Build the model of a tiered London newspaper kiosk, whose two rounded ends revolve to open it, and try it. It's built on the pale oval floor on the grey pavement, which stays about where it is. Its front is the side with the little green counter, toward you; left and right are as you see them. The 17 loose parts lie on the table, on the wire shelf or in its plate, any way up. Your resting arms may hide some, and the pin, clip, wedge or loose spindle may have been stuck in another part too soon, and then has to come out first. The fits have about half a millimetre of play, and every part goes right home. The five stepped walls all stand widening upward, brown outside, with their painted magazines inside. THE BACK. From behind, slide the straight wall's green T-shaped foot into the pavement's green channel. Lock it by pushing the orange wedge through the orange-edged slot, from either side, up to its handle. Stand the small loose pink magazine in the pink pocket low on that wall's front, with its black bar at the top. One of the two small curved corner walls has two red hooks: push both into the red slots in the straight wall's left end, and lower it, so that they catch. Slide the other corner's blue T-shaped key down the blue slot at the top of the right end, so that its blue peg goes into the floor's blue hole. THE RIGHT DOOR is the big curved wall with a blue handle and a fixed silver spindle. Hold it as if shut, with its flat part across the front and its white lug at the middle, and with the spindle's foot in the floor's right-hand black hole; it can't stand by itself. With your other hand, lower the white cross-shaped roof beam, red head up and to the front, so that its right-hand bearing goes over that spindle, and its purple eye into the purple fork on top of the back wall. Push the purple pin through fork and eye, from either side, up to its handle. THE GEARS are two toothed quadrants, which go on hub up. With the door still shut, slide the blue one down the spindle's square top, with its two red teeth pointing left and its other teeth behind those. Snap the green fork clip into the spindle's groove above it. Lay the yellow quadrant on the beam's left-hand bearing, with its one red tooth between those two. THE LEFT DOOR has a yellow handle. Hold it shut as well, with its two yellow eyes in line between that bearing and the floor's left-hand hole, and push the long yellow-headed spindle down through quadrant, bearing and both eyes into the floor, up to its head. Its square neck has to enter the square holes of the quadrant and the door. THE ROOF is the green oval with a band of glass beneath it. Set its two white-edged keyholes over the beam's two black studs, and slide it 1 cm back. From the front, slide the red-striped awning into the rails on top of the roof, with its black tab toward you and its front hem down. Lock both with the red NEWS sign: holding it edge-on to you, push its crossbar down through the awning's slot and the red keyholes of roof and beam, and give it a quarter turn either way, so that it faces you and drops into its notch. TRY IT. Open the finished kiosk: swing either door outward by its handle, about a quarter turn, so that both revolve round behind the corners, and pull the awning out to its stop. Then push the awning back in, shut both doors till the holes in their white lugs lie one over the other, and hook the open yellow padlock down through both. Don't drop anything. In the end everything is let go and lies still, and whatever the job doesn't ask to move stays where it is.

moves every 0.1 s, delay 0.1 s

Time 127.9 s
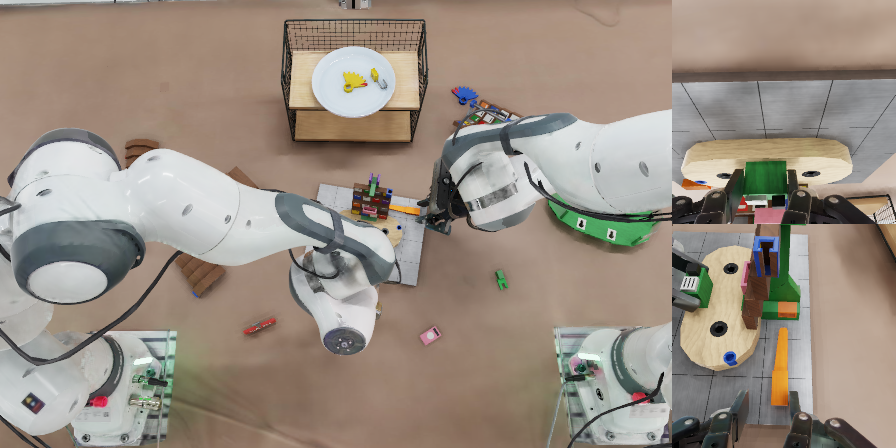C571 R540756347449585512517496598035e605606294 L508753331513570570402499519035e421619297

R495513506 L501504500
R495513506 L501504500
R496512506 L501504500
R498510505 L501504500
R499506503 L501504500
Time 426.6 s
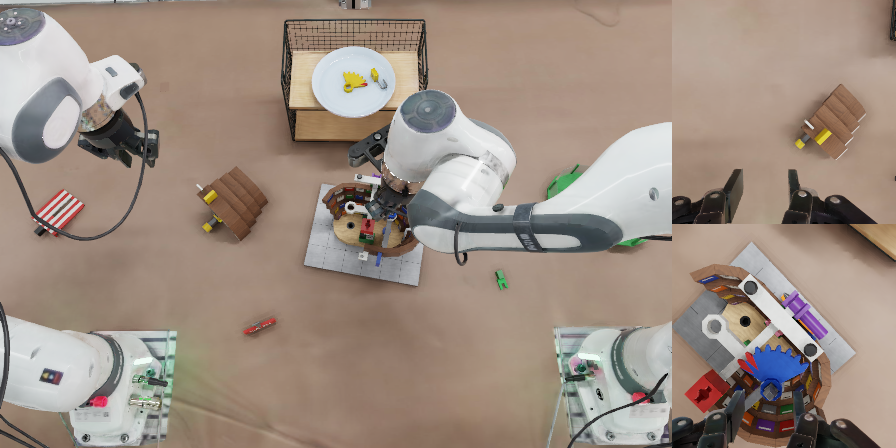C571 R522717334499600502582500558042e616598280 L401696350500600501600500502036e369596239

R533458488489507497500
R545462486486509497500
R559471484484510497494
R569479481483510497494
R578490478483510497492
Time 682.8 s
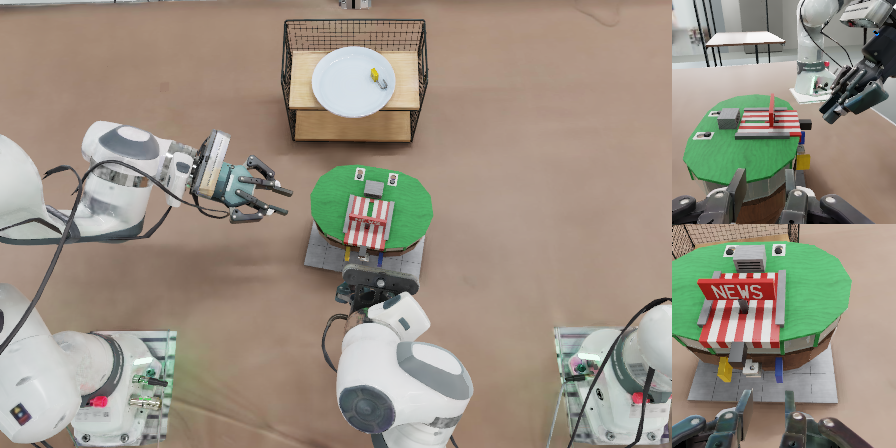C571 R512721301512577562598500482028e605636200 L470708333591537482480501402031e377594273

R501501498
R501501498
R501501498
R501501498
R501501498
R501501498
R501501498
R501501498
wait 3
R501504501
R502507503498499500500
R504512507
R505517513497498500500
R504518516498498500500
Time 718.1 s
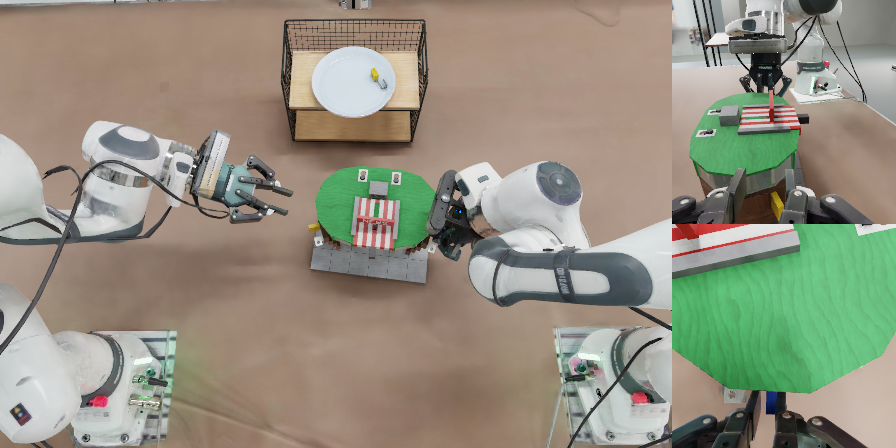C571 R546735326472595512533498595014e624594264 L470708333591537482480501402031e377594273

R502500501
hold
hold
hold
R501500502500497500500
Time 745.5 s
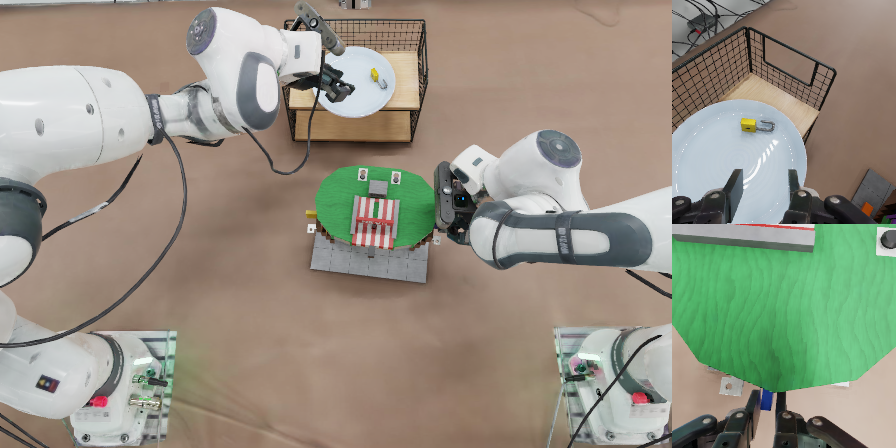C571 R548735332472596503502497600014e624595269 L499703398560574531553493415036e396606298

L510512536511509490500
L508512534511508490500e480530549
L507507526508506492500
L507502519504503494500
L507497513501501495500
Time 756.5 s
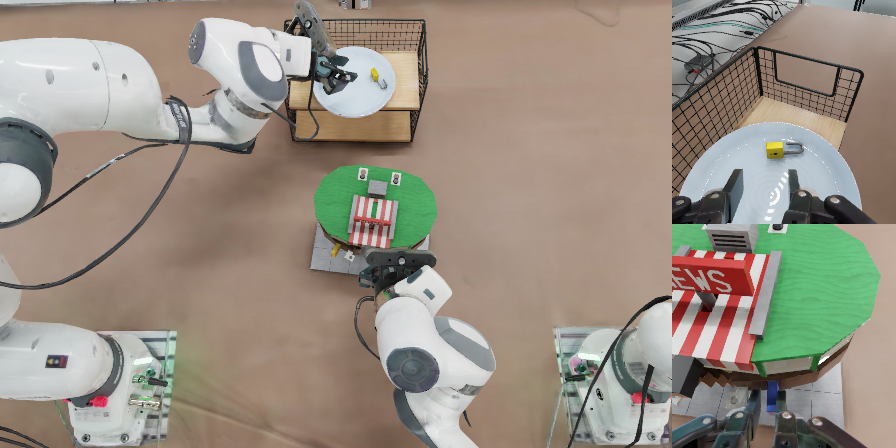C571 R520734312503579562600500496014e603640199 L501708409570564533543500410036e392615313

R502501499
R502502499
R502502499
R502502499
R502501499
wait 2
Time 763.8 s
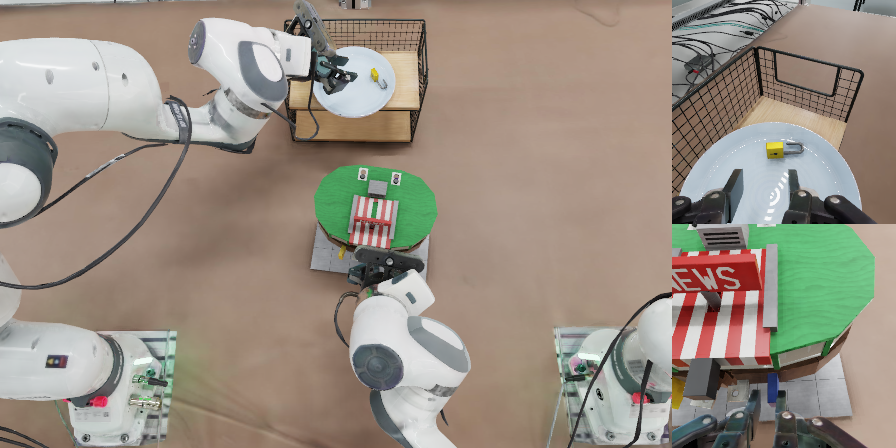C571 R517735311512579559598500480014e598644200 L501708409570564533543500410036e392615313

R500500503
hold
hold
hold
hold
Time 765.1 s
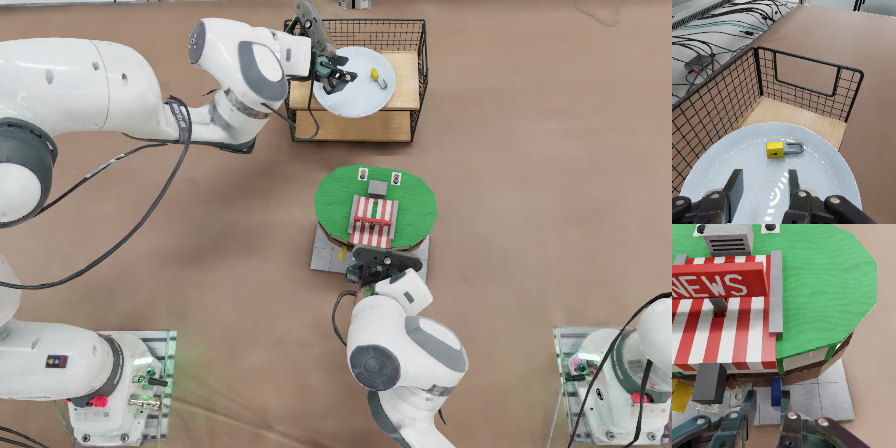C571 R516733311513579560598500480021e598644200 L501708409570564533543500410036e392615313

R499483484
R498482481
R492485481499502500500
R487488481498503500500
R481492485498504501500
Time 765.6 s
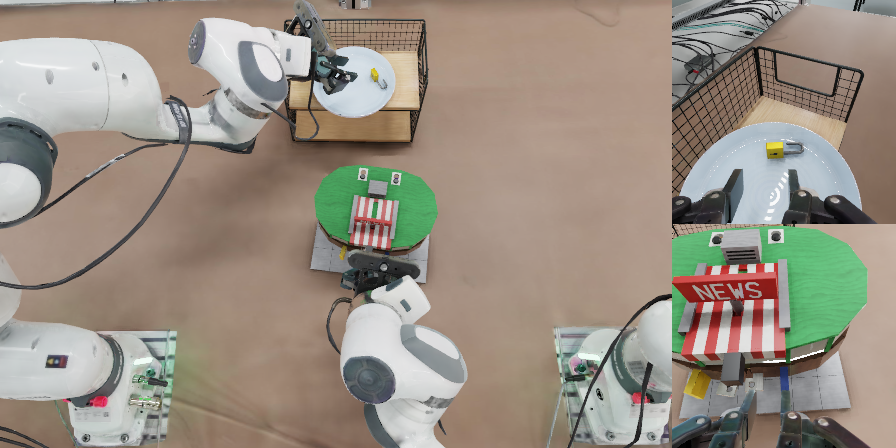C571 R513728306513579560598500479021e599643199 L501708409570564533543500410036e392615313

R476495490498505501500
R473498497498505501500
R471499502499506500500
R471501506499506500500
R471502507499506500500
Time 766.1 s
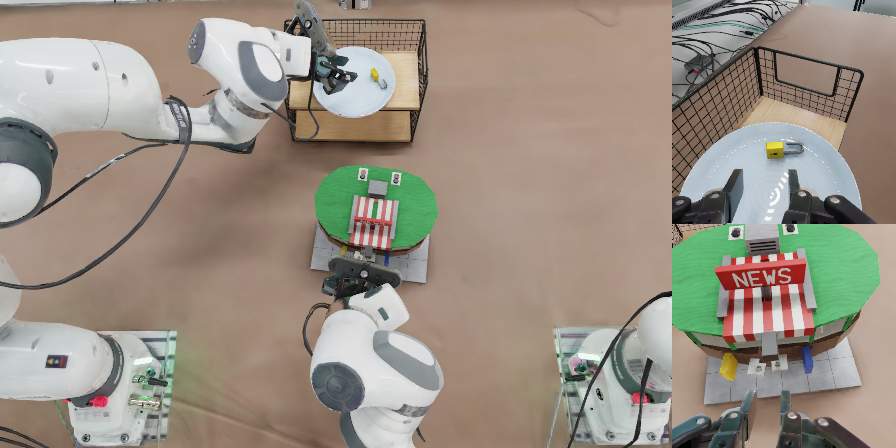C571 R504726303516581557596500473021e594644202 L501708409570564533543500410036e392615313

R473502509499505500500
R474501510499504500500
R477500511499504500500
R479499511499504500500
R483499510499503501500
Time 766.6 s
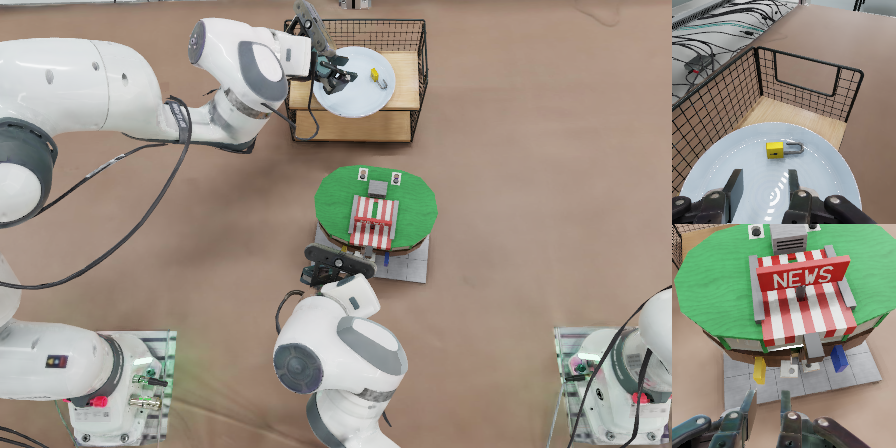C571 R496726307519582555595500467021e586646208 L501708409570564533543500410036e392615313

R486499508
R491499504
R494499500
R496499497
R497499497
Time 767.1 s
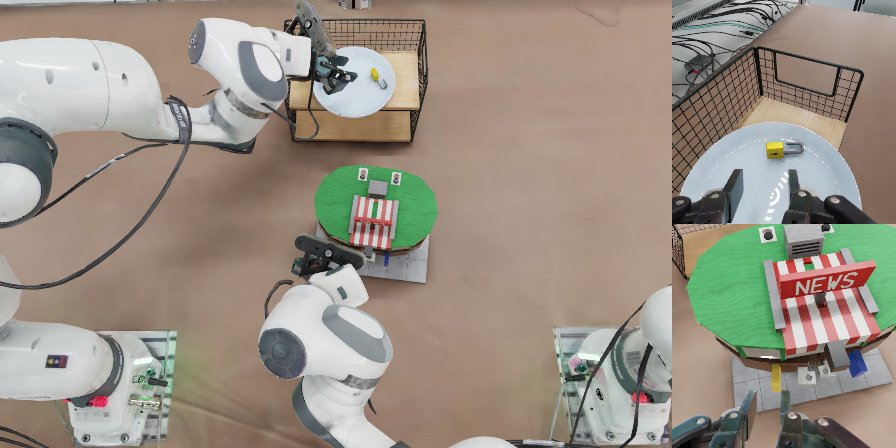C571 R493726310520582554594500466021e582647211 L501708409570564533543500410036e392615313

R497499498
R497498498
R498498498
R498499499
hold
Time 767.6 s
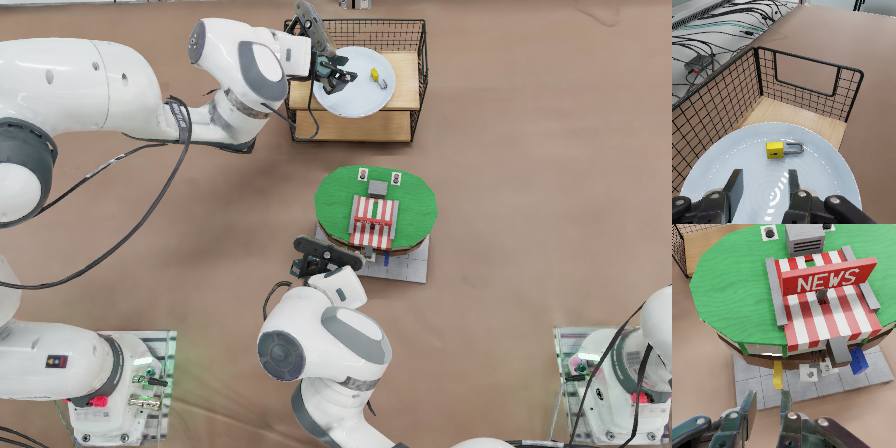C571 R492726309520582554594500466021e582647211 L501708409570564533543500410036e392615313

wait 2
R502501501
R503503502
R505507504500499500500
R507510506
R508513508
R507515510
R506515510
R505515510
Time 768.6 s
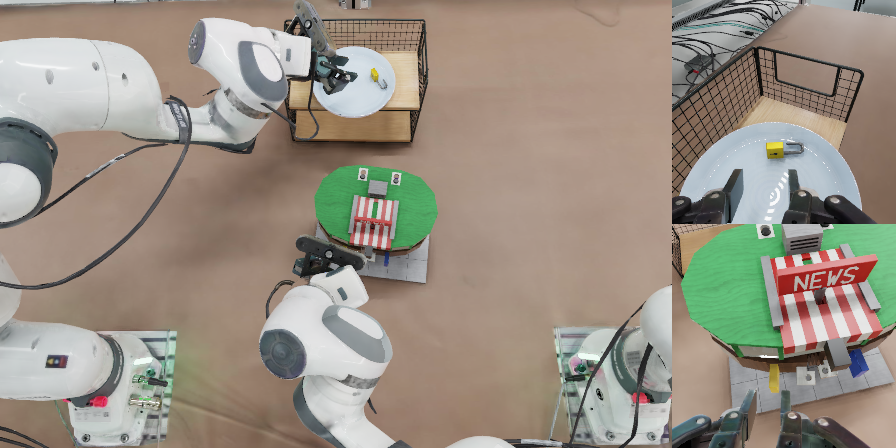C571 R494728310521581554594499465021e581648211 L501708409570564533543500410036e392615313

R504515509
R504516509
R503515508
R503514507499498501500
R503511505499497501500
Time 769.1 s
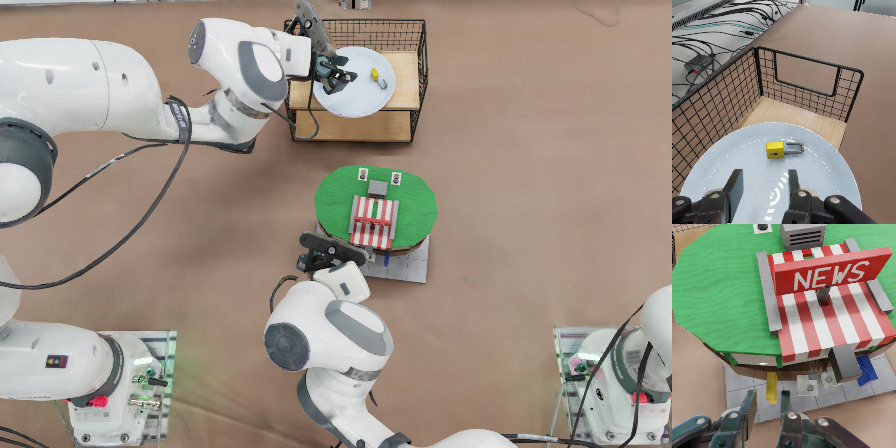C571 R495732313522581555594499465021e580649212 L501708409570564533543500410036e392615313

R502510504498497501500
R501508502498497502500
R501506502498497502500
R501505501498497502500
R501505501498497501500
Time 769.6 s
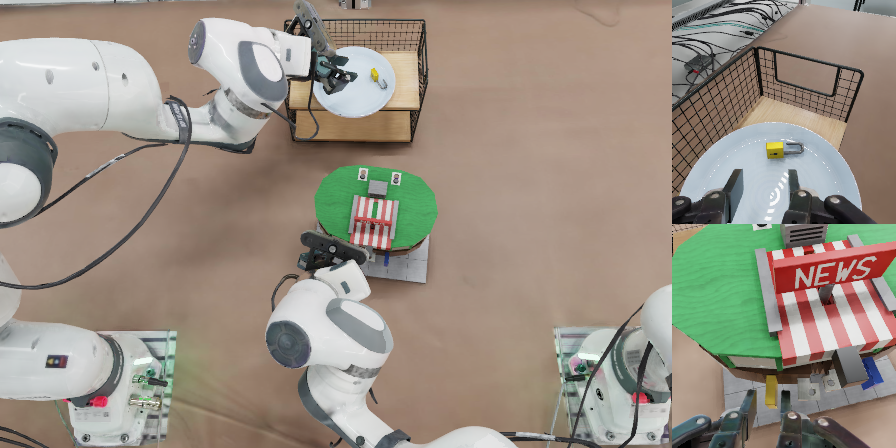C571 R495734314522581555593499465021e579650212 L501708409570564533543500410036e392615313

R502505501498497501500
R502504501
R502503500
R502501498
R501500497
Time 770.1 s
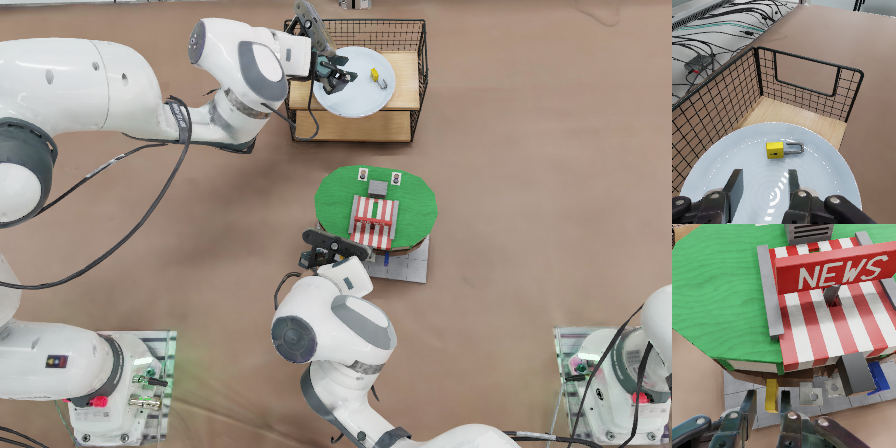C571 R495735316520582554594499467021e579650212 L501708409570564533543500410036e392615313

R500499496
R500499497
R501499498
hold
hold
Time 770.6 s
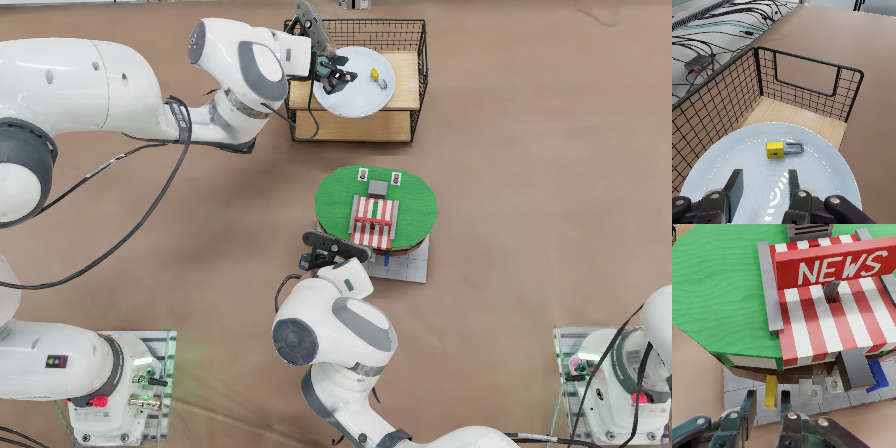C571 R495735315519582554595499467021e580650212 L501708409570564533543500410036e392615313

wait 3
R501499499500498500500
R503499497500496500500
R505500497500494500494
R507500496499493500494
R508500495499493500492
R508500495498493500500
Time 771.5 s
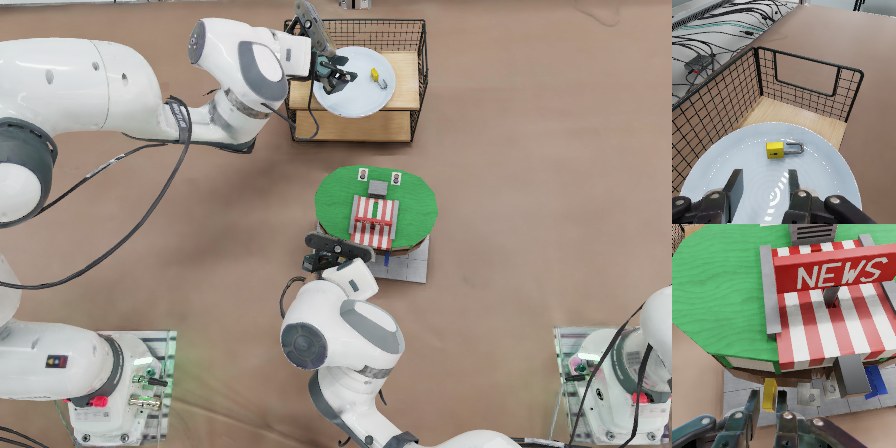C571 R496735315516581557596500473015e582650210 L501708409570564533543500410036e392615313

R508500494498493500500
R507500494497493500500
R507500494497494500500
R507500494497494500500
R506501494497494500500
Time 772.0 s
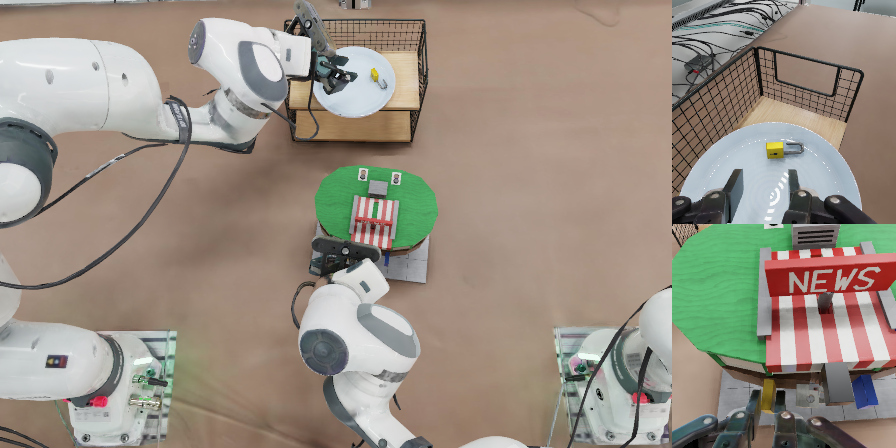C571 R498735315511580558598500481013e585648207 L501708409570564533543500410036e392615313

R506501494497494500500
R505501494497494500500
R505501494497495500500
R504502494497495500500
R504502494497495500500
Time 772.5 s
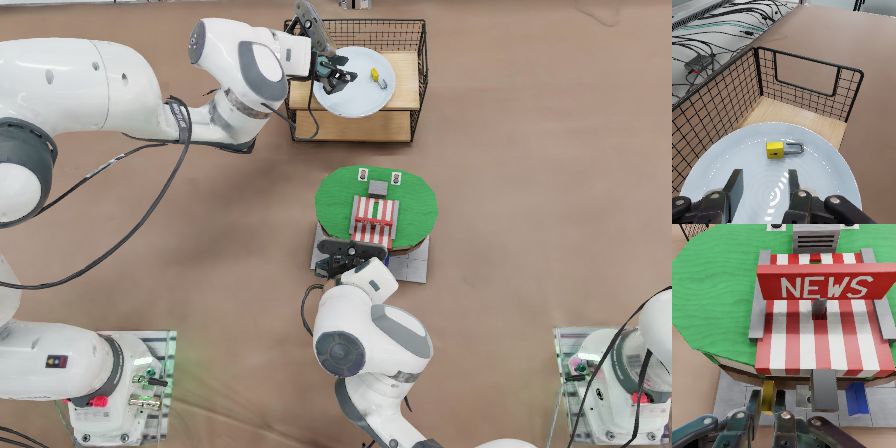C571 R500734315507580559599500488013e588646206 L501708409570564533543500410036e392615313

R503502494497496500500
R503502493497496499500
R501503493496497499500
R500503493496498500500
R499503494497499500500
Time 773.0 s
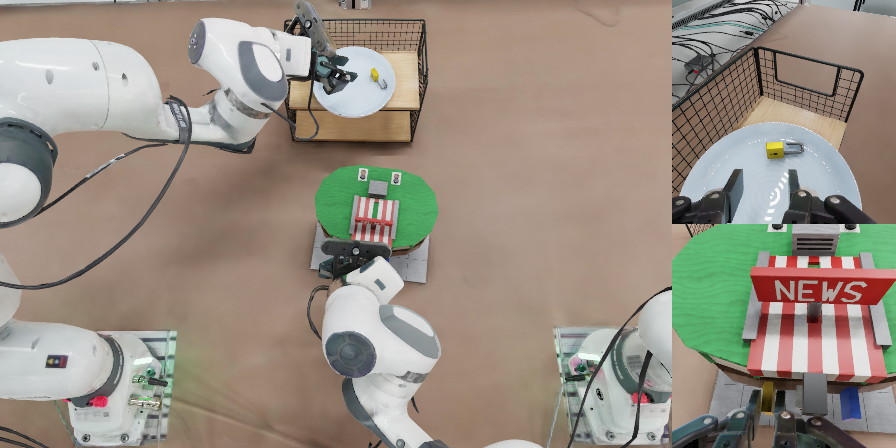C571 R502734315505580559600500491013e589645206 L501708409570564533543500410036e392615313

R499503494497499500500
R499503494
R499502495
R499502497
hold
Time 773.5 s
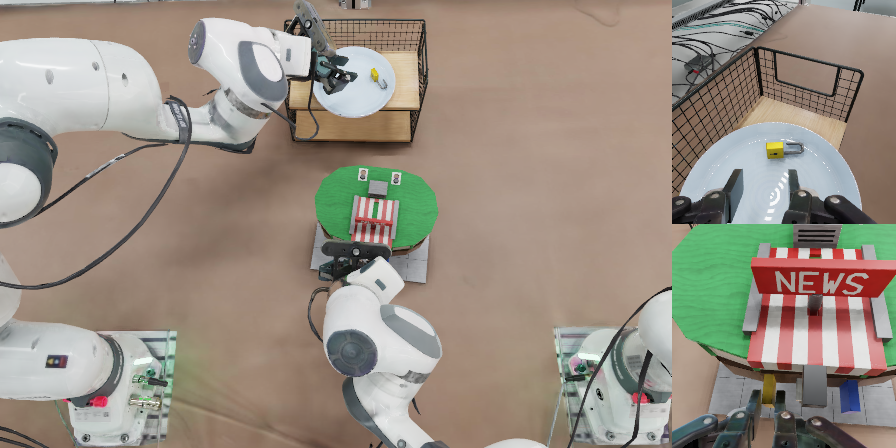C571 R501735313505582557600500492013e589643206 L501708409570564533543500410036e392615313

hold
R500500503
R500499503
R500499503
R500499503
R500499503
R500499503
R500499502
R499499502
hold
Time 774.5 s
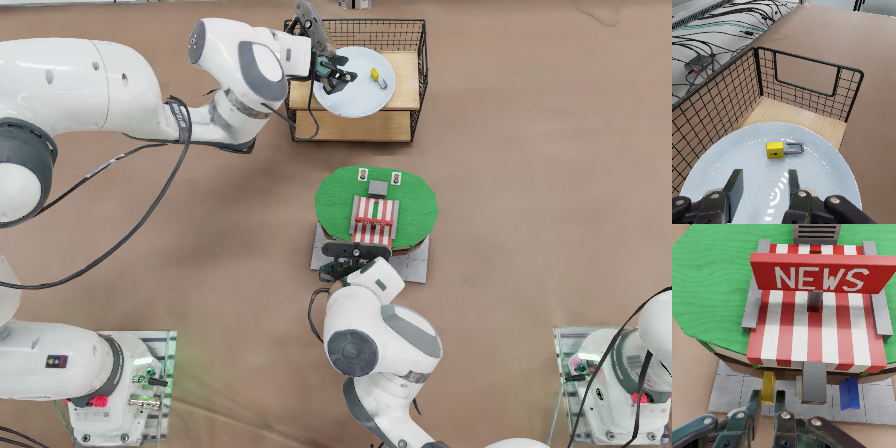C571 R502735313505582557600500492013e589642207 L501708409570564533543500410036e392615313

hold
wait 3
R499499499500500500508
R499497499500500500508
R498494497500500500508
R498492494
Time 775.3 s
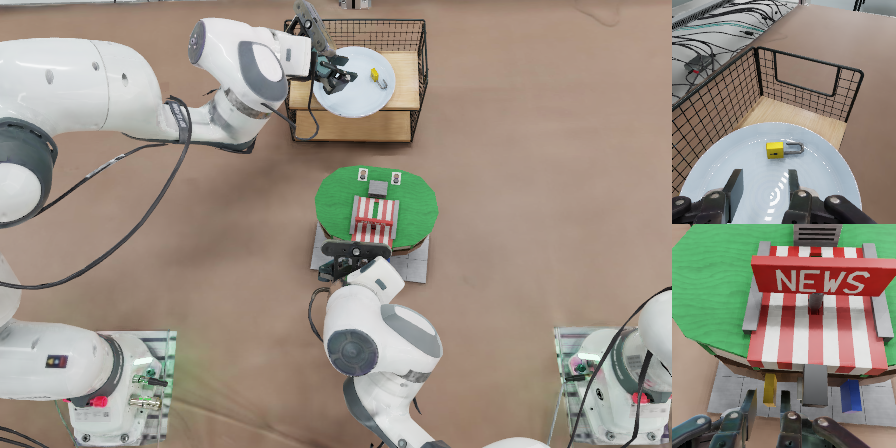C571 R502735313505582557600499492021e590642207 L501708409570564533543500410036e392615313

R498487490
R499484486
R500481482 L503501501
R501480479 L506503502500499500500
R504482475 L511506503499497500500
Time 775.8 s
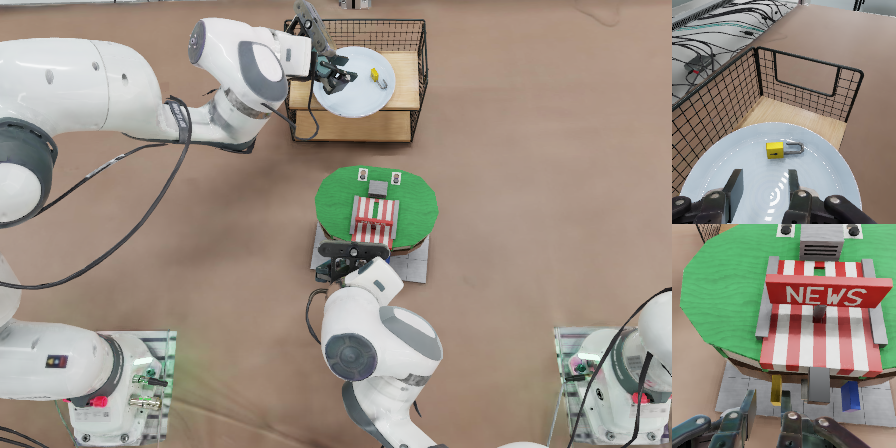C571 R500729311504581558600500494022e592641205 L501707409569564533543500410036e393616313

R507484471497501501500 L517509504499496501500
R513488466495500501500 L521511506498495501500
R521492462493499502500 L524512509498494501500
R536494461490498502500 L523511512499495500500
R548496461487497503500 L521511513499496499500
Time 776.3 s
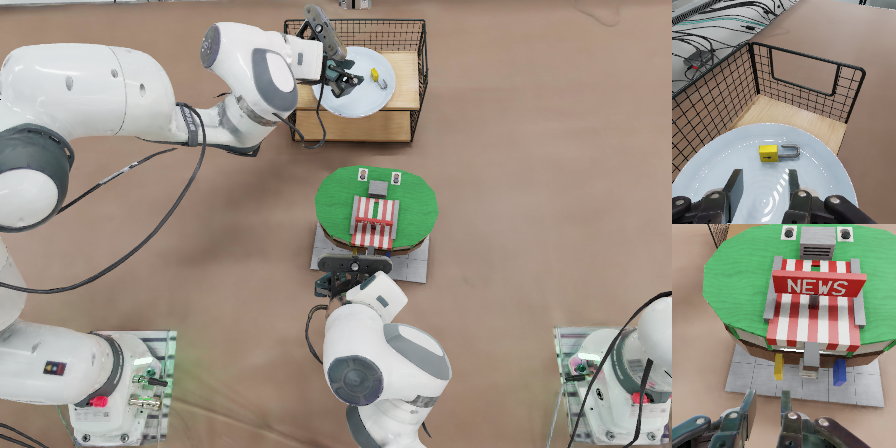C571 R502724302502582557600501496022e601637202 L506710409567566535546501411036e397617313

R558496464484495504500 L518511514499497499500
R563497466481493505500 L515512515499497499500
R565499468480491505500 L514512515499497499500
R565501469479491505500 L515511513
R563503469479491505500 L515510512
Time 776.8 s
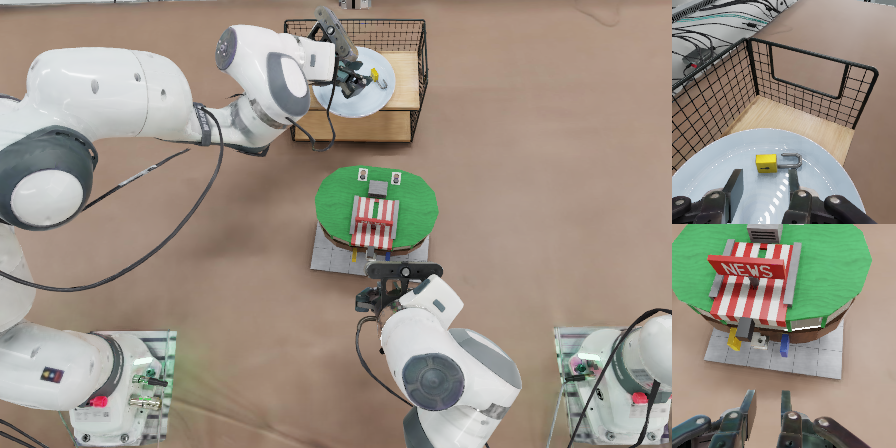C571 R519719295495589546600504502022e619626202 L509714411566566536546501411036e401620315

R560503470480491505500 L515509511
R558503471482491505500 L513507510
R556502473483491505500 L511506510
R547502476486493504500 L509504509
R538500480488494504500 L507503508
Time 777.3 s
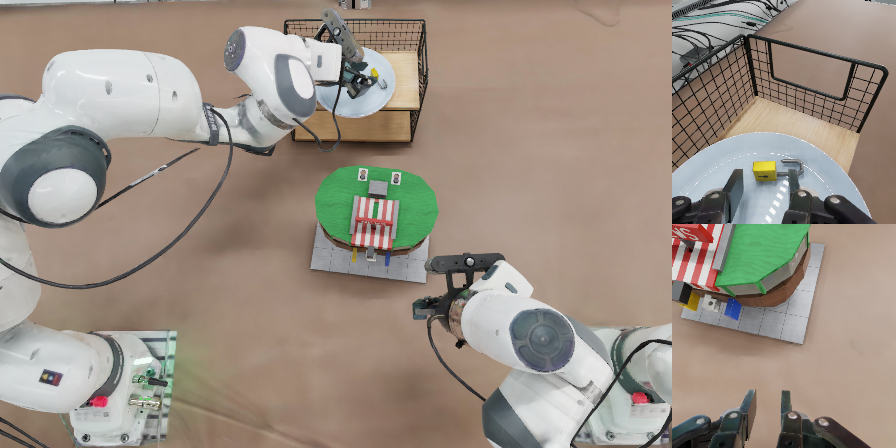C571 R540717287487596526599510510022e643615209 L512716412566566536546501411036e403623316

R523499486493496503500 L506502507
R513497492497498502500 L506502506
R507496495 L506502506
R505496496 L506503505
R504496496 L505502504
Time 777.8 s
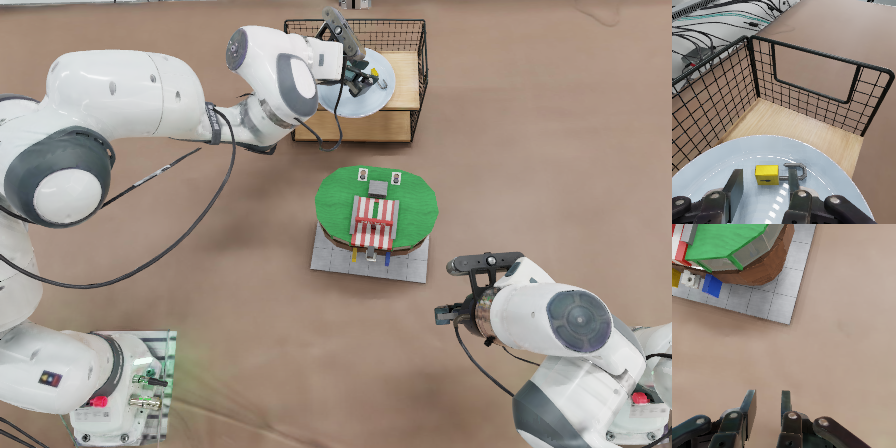C571 R547718284485597518598512513022e653614212 L512716413566566536548500412036e404624317

R504497496 L502502503
R504497497
R504497499
R503499499
L499499499
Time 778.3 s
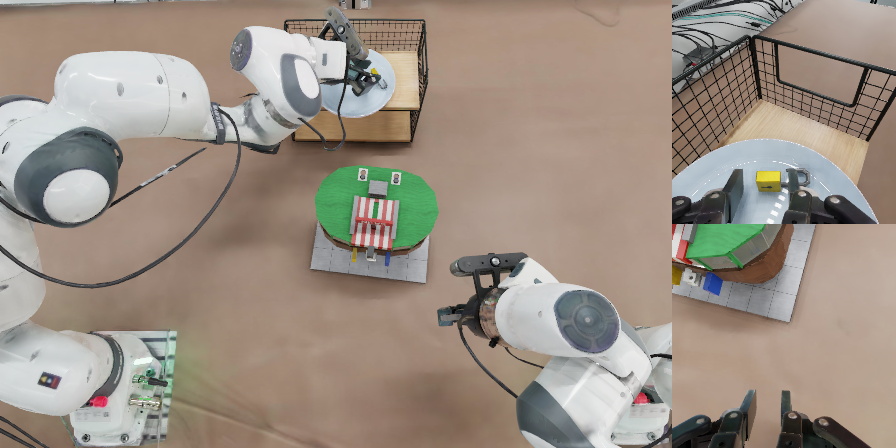C571 R548717283484597517598514513022e654616210 L514717414566565537549500413036e405625317

L499499499
L499499498
R499502500 L499499498
R498501500 L499499498
R498501500 L499499498
R498501500 L499499498
R498501500 L499499498
R498501500 L499499498
R498501500 L499499498
R498501500 L499499498
R498501500 L499499498
R498501500 L499499498
R498501500 L499499499
R498501500 L498499499
R498501499 L498499499
R498500499 L498499499
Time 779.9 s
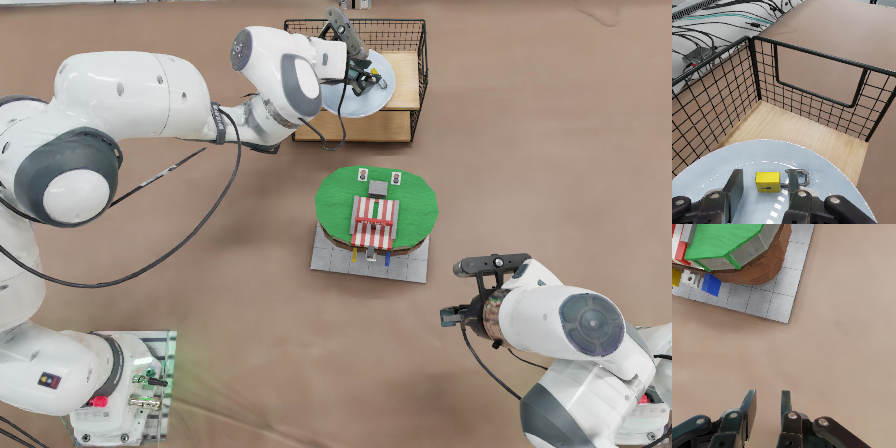C571 R549717283484597518598514513022e656618209 L514717414566565537548500413036e405625317

R497500499 L498500499
R497499499 L498500499
R498499500 L499501498
hold
hold
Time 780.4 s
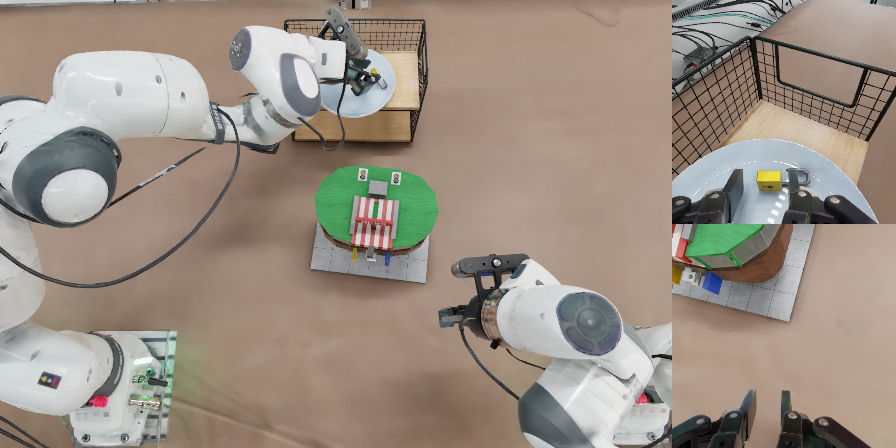C571 R548717283484597517598514513022e655617210 L513717414566565537548500413036e405625317

hold
hold
hold
hold
L500500501500500500464
L500500501500500500464
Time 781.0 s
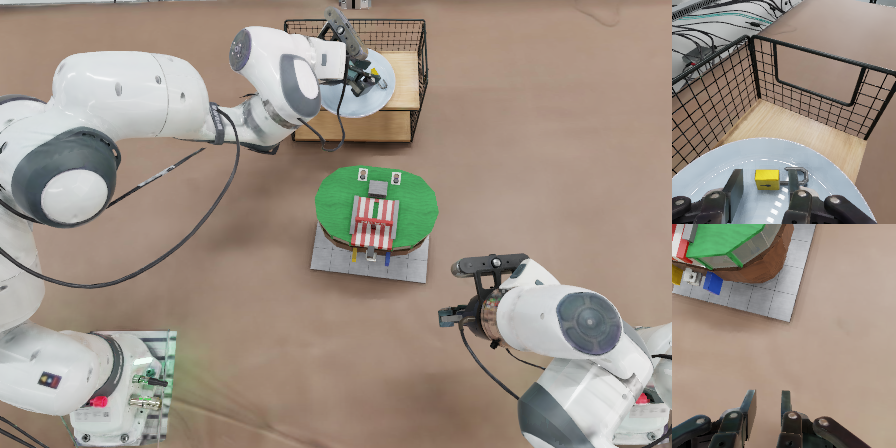C571 R548717283484597517598514513022e655617210 L513717414566566537548500412036e405625317

L500500501500500500464
L500500501500500500480
L500500501500500500480
L500500500500500500480
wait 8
L500498500
L500496500
L500492500
L500489500
L500489500
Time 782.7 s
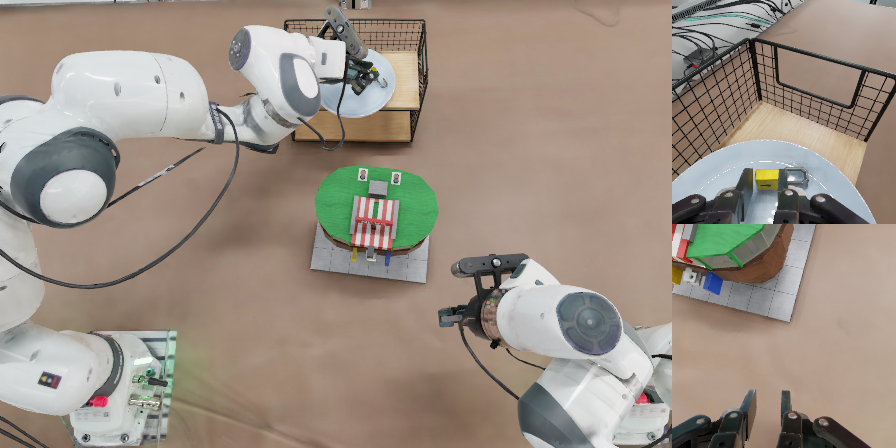C571 R548717283484597517598514513022e655617210 L513715414566565537548501413020e405624317

L500491499
L500496498
L501499497
L501501496
L501502496
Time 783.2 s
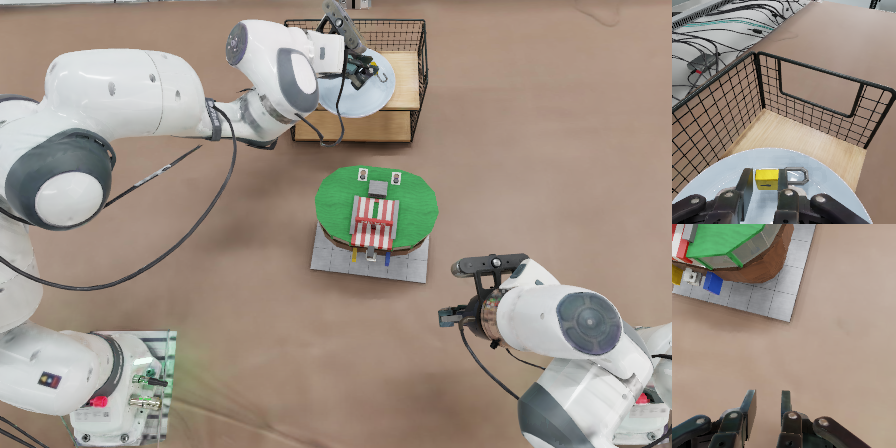C571 R548717283484597517598514513022e655617210 L513712415566565538549501413020e405623316

L501502497
L501501498
hold
hold
hold
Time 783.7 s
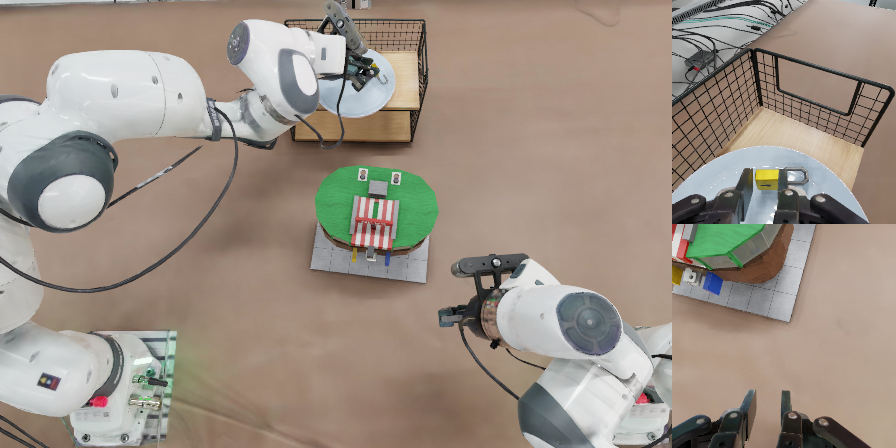C571 R548717283484597517598514513022e655617210 L513713414566566537548500413020e405623315

hold
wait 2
L500489500
L500478500
L493463493492496498490
L486452486484492496490
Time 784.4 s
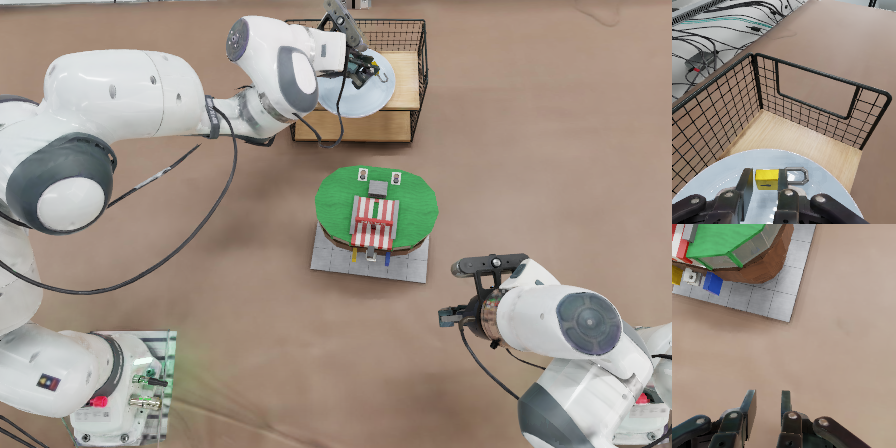C571 R548717283484597517598514513022e655617210 L513709414566566536549498413020e404620312

L471456472472486494490
L459465460463481492490
L448477451461480493490
L444485446462479494490
L444490443465480495490
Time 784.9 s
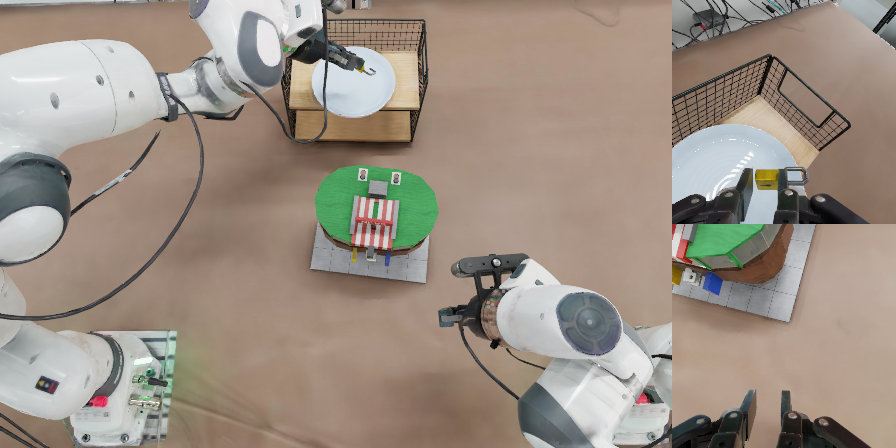C571 R548717283484597517598514513022e655617210 L502696404566572522563463432020e399609301

L446491442467481496490
L447491442469482496490
L448491443470482497490
L449492444471481498490
L450493445471481499490
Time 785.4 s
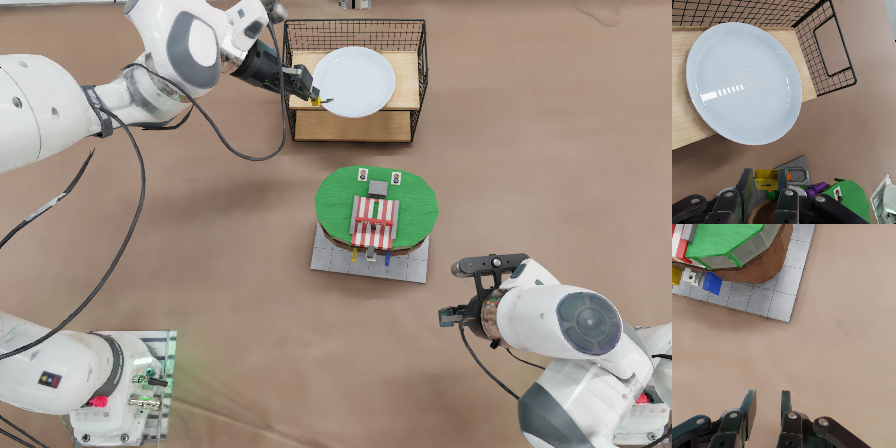C571 R548717283484597517598514513022e655617210 L480695383563577504575440472020e388598285

L452496445472481499490
L453497447473481500490
L454502449473481501490
L454505450473481503490
L459518456475482504490
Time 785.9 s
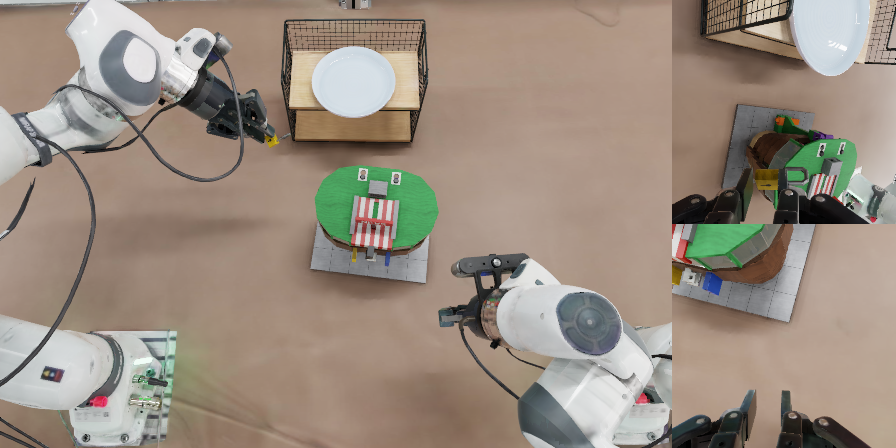C571 R548717283484597517598514513022e655617210 L459696362561578488579441517020e381594269

L462531462477483505490
L470546471480486506490
L477556477482488506490
L484563486485490505490
L490569494486490505490
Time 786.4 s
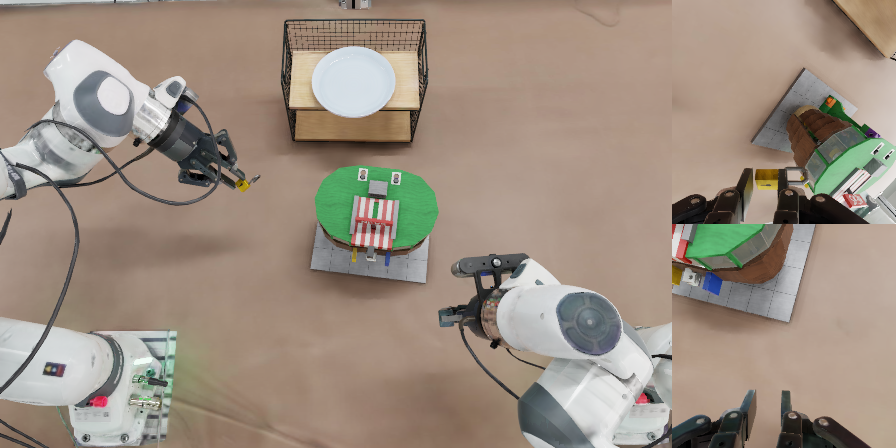C571 R548717283484597517598514513022e655617210 L444711345559577476575458551020e379594266

L494573501488491505490
L498574505488491504490
L501569507490491502490
L503564509491492501490
L506555512494493500490
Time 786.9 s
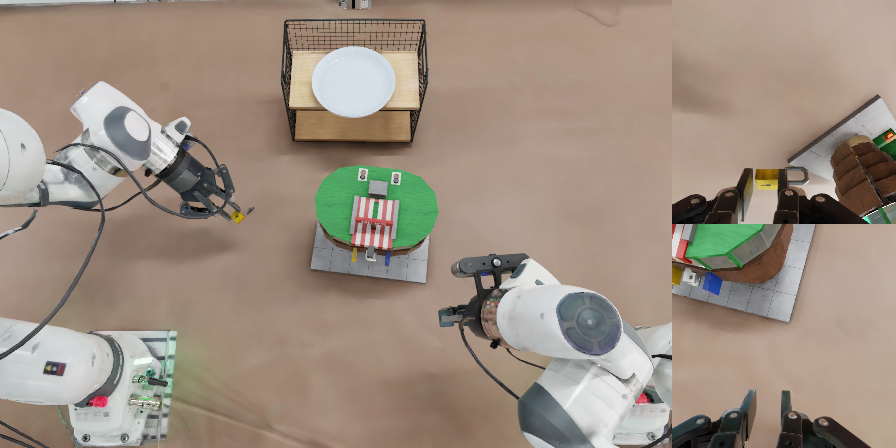C571 R548717283484597517598514513022e655617210 L437738337554577466572478566020e382597283

L509547515497495499490
L512540518500496498490
L514536519502498497490
L515529519503499496490
L515525518504500495490
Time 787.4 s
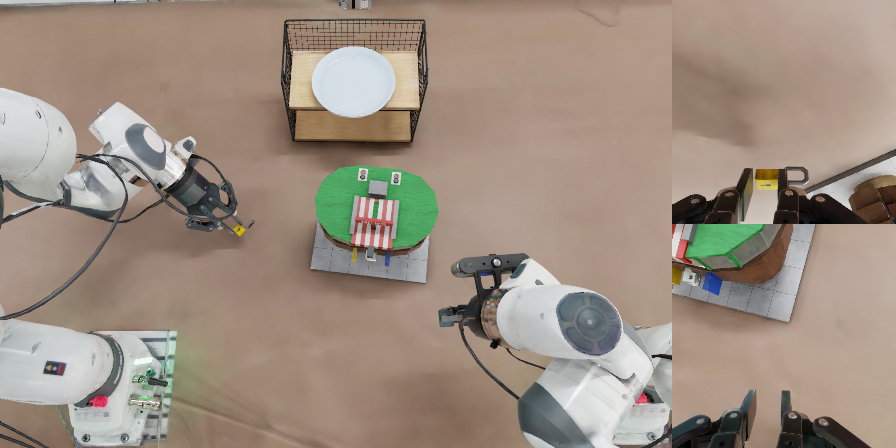C571 R548717283484597517598514513022e655617210 L435752336553576464569486571020e384602296

L515517518505500495490
L514512518505500495490
L514508518505500496490
L514506518505500496490
L513506517505500496490
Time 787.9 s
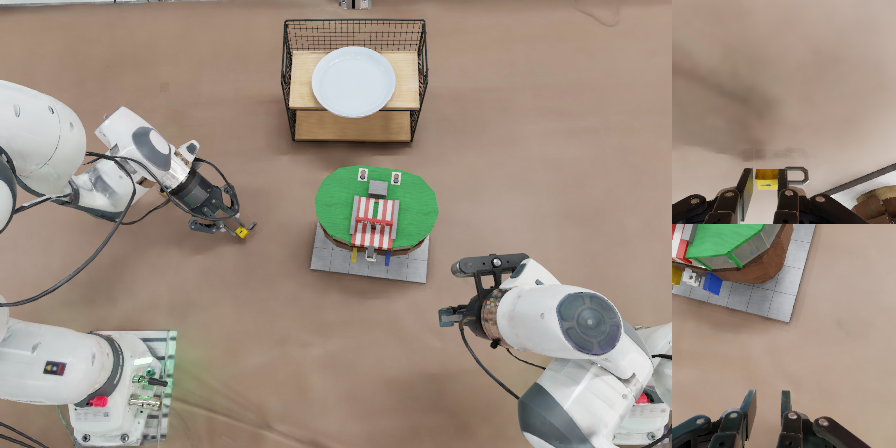C571 R548717283484597517598514513022e655617210 L436755337554576463569485571020e385604300

L513507516505500496490
L511507513504501496490
L507506509503501497490
L503504505
L501502502
